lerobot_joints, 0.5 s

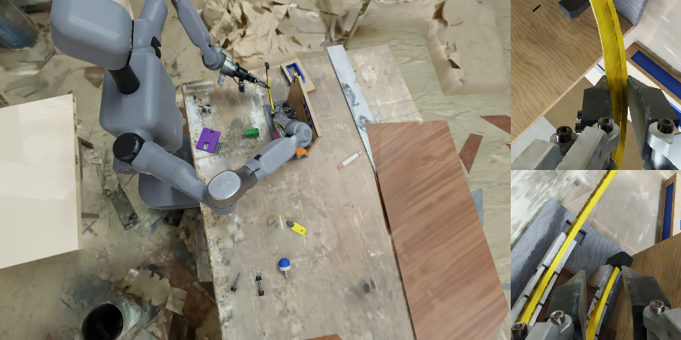R joints -141 -57 99 73 38 28 -50, 555 38 123, -4 73 -68, 64 54 55, 26. L joints -46 -18 108 -132 46 32 19, 505 189 100, 86 -28 -42, -11 70 -70, 13. Camera 379 -507 1088, 3 26 -96, 100 -8 1
{"right_j1.pos": -141.1, "right_j2.pos": -56.8, "right_j3.pos": 98.6, "right_j4.pos": 73.1, "right_j5.pos": 38.3, "right_j6.pos": 27.5, "right_j7.pos": -49.8, "right_grip.pos": 30, "left_j1.pos": -45.8, "left_j2.pos": -18.1, "left_j3.pos": 107.9, "left_j4.pos": -131.6, "left_j5.pos": 46.0, "left_j6.pos": 32.1, "left_j7.pos": 19.1, "left_grip.pos": 15}

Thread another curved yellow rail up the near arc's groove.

{"right_j1.pos": -141.1, "right_j2.pos": -56.8, "right_j3.pos": 98.6, "right_j4.pos": 73.1, "right_j5.pos": 38.3, "right_j6.pos": 27.5, "right_j7.pos": -49.8, "right_grip.pos": 30, "left_j1.pos": -39.1, "left_j2.pos": -17.8, "left_j3.pos": 102.8, "left_j4.pos": -130.4, "left_j5.pos": 45.7, "left_j6.pos": 32.6, "left_j7.pos": 16.4, "left_grip.pos": 0}
